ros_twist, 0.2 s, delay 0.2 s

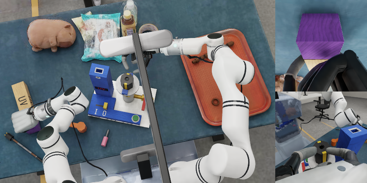R 413 -34 259, -67 65 -36, 70 71 -1, 19, tips 3 98 120, -13 117 149, -14 79 83, -30 81 74, -49 81 77. L 392 410 42, 51 8 -86, -15 99 0, 51, tips 7 85 131, 26 130 147, 27 71 84, 38 79 72, 51 86 60. Camera -53 46 1417, 31 -7 -95, -22 -98 0

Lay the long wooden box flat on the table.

right_twist: {linear: {x: 0.000, y: 0.000, z: 0.000}, angular: {x: 0.00, y: 0.00, z: 0.00}}
right_gripper: {position: 0.026}
right_thumb: {thumb_x: 0.000, thumb_y: 0.000, thumb_z: 0.000}
right_index: {index_x: 0.000, index_y: 0.000, index_z: 0.000}
right_middle: {middle_x: 0.000, middle_y: 0.000, middle_z: 0.000}
right_ring: {ring_x: 0.000, ring_y: 0.000, ring_z: 0.000}
right_little: {little_x: 0.000, little_y: 0.000, little_z: 0.000}
left_twist: {linear: {x: 0.009, y: -0.003, z: 0.136}, angular: {x: 0.17, y: 0.14, z: -0.16}}
left_gripper: {position: 0.002}
left_thumb: {thumb_x: 0.000, thumb_y: 0.000, thumb_z: 0.000}
left_index: {index_x: 0.000, index_y: 0.000, index_z: 0.000}
left_middle: {middle_x: 0.000, middle_y: 0.000, middle_z: 0.000}
left_ring: {ring_x: 0.000, ring_y: 0.000, ring_z: 0.000}
left_little: {little_x: 0.000, little_y: 0.000, little_z: 0.000}
